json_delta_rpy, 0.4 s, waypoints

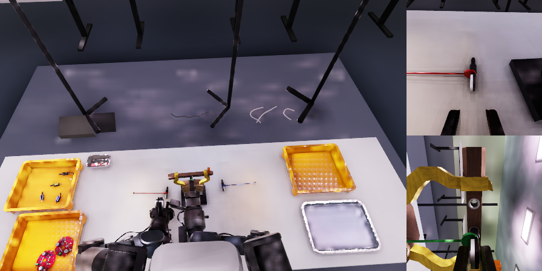R 347 14 289, 100 4 0, 0 0 100, 8. L 342 174 45, 86 -8 -50, -7 -100 3, 23. Camera -98 -22 1317, 57 -2 -82, -5 -100 -1

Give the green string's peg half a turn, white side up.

{"right": {"position": {"x": 0.1, "y": -0.2, "z": -0.1}, "rotation": {"roll": 7.3, "pitch": 0.5, "yaw": -0.1}, "grip": 0.00}, "left": {"position": {"x": 0.1, "y": 0.0, "z": 0.0}, "rotation": {"roll": -0.5, "pitch": 0.4, "yaw": 0.0}, "grip": 0.49}}
